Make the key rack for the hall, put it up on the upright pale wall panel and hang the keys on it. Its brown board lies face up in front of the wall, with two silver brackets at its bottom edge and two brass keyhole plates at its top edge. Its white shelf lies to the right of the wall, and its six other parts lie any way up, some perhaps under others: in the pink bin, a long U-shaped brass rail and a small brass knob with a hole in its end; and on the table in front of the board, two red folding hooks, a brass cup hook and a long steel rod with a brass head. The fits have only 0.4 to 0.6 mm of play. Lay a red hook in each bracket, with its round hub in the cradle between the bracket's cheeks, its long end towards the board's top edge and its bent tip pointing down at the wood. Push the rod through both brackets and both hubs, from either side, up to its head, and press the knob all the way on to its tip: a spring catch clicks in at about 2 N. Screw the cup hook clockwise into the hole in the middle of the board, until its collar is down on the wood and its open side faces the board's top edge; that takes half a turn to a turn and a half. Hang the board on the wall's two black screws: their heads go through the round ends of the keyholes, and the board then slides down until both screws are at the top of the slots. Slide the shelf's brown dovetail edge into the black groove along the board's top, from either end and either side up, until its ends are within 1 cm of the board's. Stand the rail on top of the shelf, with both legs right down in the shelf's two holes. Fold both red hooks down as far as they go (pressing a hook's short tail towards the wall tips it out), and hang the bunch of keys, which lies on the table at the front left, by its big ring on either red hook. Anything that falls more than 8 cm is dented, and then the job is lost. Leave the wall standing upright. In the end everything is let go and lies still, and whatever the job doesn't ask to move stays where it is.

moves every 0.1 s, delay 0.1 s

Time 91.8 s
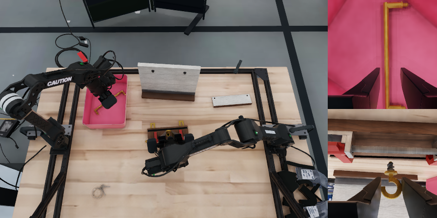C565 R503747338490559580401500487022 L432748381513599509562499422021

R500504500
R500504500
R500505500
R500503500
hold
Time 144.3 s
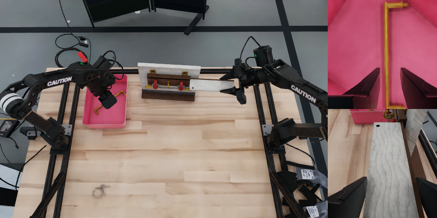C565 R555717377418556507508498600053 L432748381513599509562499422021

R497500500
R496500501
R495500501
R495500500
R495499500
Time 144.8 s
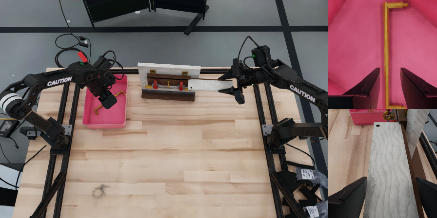C565 R553717377418556507508498600053 L432748381513599509562499422021

R496500501501500501490
R495500501
R495500500
R495499500
R495500500
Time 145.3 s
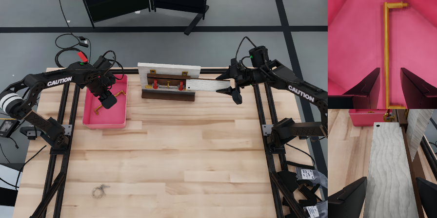C565 R551717377417556508508498600053 L432748381513599509562499422021

R495500501
R495500501
R495500501
R495500500
R495499500
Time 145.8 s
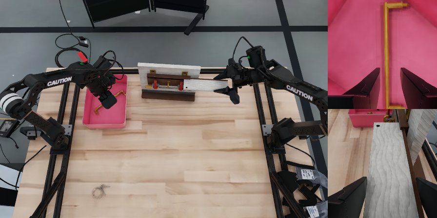C565 R549717378417555508508498600053 L432748381513599509562499422021

R495499501
R496500501
R495500500
R495500500
R495500501
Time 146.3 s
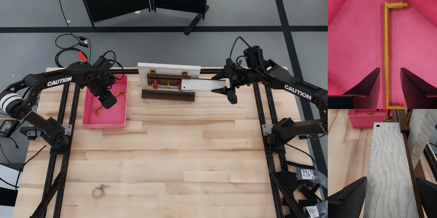C565 R546717378417556508508498600053 L432748381513599509562499422021

R495500501
R495500501
R495500500
R495499500
R495500500
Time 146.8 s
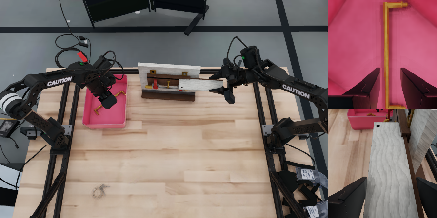C565 R544717378417556508508498600053 L432748381513599509562499422021

R495500501
R495500501
R495499501
R495499501
R496500501
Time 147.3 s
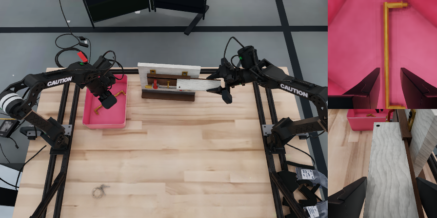C565 R542717378417556508508498600053 L432748381513599509562499422021

R496500500
R495500500
R494499500
R495500500
R495499501
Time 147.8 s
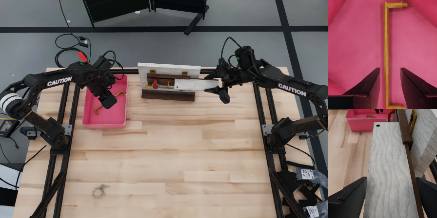C565 R539717378417556508508497600053 L432748381513599509562499422021

R497500501
hold
hold
hold
hold
R500500500499500500514
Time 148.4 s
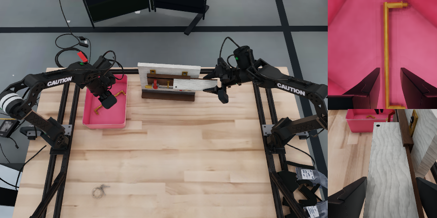C565 R538717378417556508508497600053 L432748381513599509562499422021

R500500500499500500510
R500500500500500500509
hold
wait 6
R505492500
R511484499
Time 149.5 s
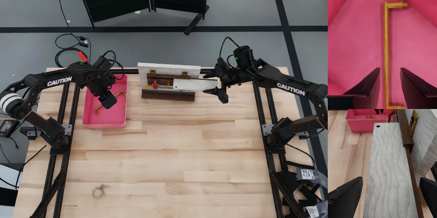C565 R539717378417556508508498600063 L432748381513599509562499422021

R514487499
R513493499
R513499499
R513500499
R513501499501501500460
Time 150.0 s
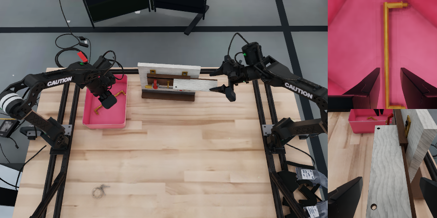C565 R546713378417556508508498600063 L432748381513599509562499422021

R513502499502502500460
R508502500501502500460
R507502500501502500470
R508503500502502499482
R509503500
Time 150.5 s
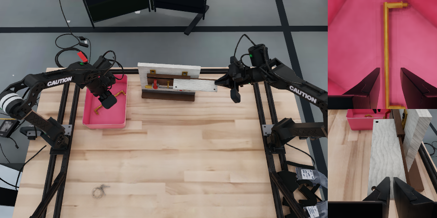C565 R550714378418556512511496599000 L432748381513599509562499422021

R508503500501501500500
R507503500501501500500
R506502500501502500500
R506502500
R505503501501501500500
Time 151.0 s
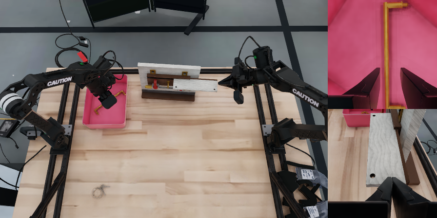C565 R554715378418556515514494599000 L432748381513599509562499422021

R504504501
R503505500501501500500
R502504500
R502504500501501500500
R501504500
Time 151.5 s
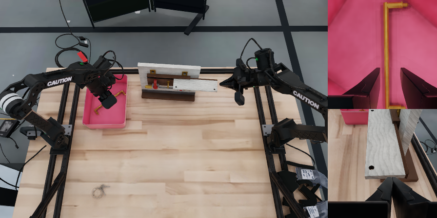C565 R555717378418556517515492599000 L432748381513599509562499422021

R499504500
R498504500
R498505500
R498505501
R498504500
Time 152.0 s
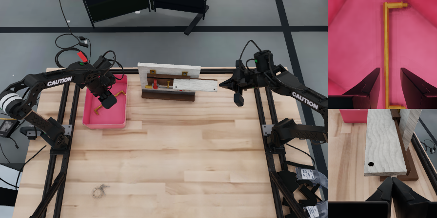C565 R555719378419555517515492598000 L432748381513599509562499422021

R499502500
hold
hold
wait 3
R498500501
R496501501
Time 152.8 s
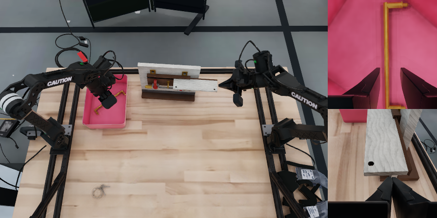C565 R554720378419556517515492599000 L432748381513599509562499422021

R495500501
R495499500
R495499500
R494499501
R494499501
